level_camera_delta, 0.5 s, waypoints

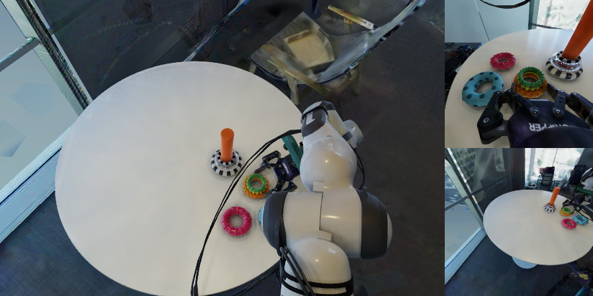R 127 996 449, -81 50 -30, -32 4 95, 83. Camera 1013, 0 86 51, 100 0 0

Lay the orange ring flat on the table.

R499504508504502501489
